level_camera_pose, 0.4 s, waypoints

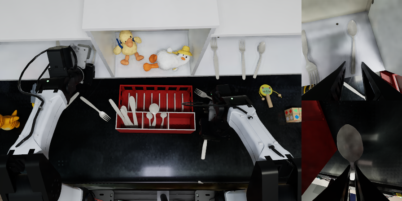R 193 802 78, -18 95 -25, 98 15 -13, 9. L -247 721 332, 12 78 62, 98 1 -21, 33. Camera 848, -2 96 27, 100 2 0
R548701270482595475598515487009 L438680333512578562598501479033

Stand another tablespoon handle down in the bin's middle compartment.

R548699271481595475598517488005 L438679333513577562598500479033
